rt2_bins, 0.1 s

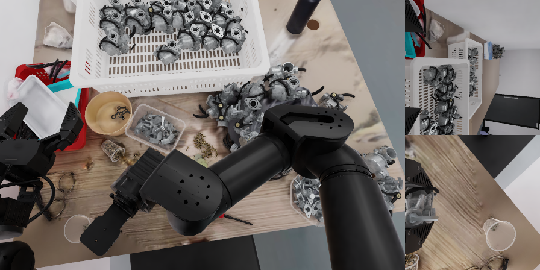R 242 100 110, -6 29 -95, 70 69 17, 49. L 478 228 251, 95 -16 -27, -16 -99 1, 108. Camera 198 -71 728, 28 -5 -96, -17 -99 0

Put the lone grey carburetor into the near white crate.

0 139 118 141 127 128 121 240 128 128 128 128 128 128 0
